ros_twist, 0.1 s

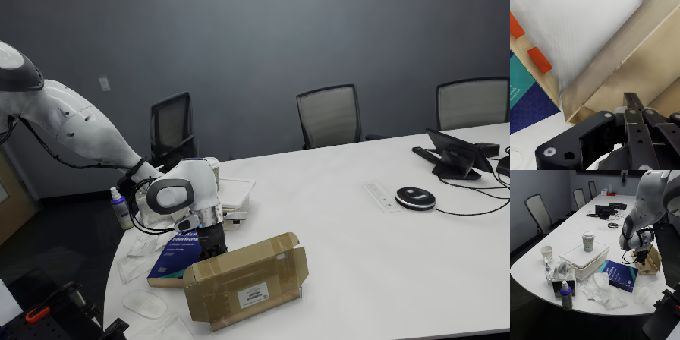R 452 -148 59, -25 -28 -93, 6 -96 27, 0. Camera 123 -544 644, 72 52 -46, 54 -84 -11

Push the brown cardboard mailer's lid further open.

twist: {linear: {x: -0.034, y: -0.033, z: -0.055}, angular: {x: 0.05, y: -0.02, z: 0.03}}
gripper: {position: 0.000}
